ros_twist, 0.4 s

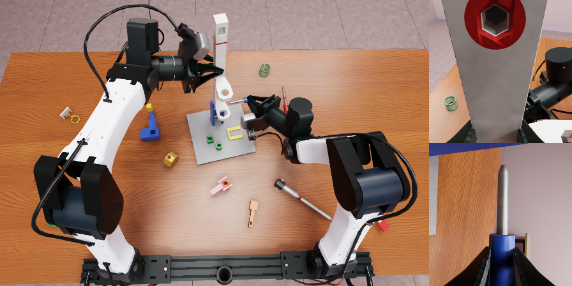R 478 -94 110, 74 62 -24, 26 6 96, 17. L 458 15 298, 21 -94 -26, -97 -22 1, 24. Camera 58 35 795, 37 -1 -93, -2 -100 1

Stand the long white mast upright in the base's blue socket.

right_twist: {linear: {x: 0.000, y: 0.000, z: 0.000}, angular: {x: 0.00, y: 0.00, z: 0.00}}
right_gripper: {position: 0.000}
left_twist: {linear: {x: 0.005, y: 0.004, z: -0.029}, angular: {x: 0.02, y: 0.05, z: 0.03}}
left_gripper: {position: 0.000}
